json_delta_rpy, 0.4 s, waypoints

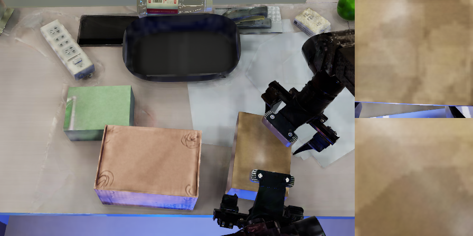R 319 -225 83, -22 42 -88, 83 55 6, 88. L 188 -139 83, 67 -9 -73, -27 -96 -12, 77. Camera 1 0 851, 45 -1 -89, -11 -99 -4

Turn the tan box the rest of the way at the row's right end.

{"right": {"position": {"x": -21.4, "y": -35.7, "z": 19.8}, "rotation": {"roll": 3.5, "pitch": 8.3, "yaw": -17.2}}, "left": {"position": {"x": 55.4, "y": -30.2, "z": 38.2}, "rotation": {"roll": -3.5, "pitch": -4.7, "yaw": -17.2}}}
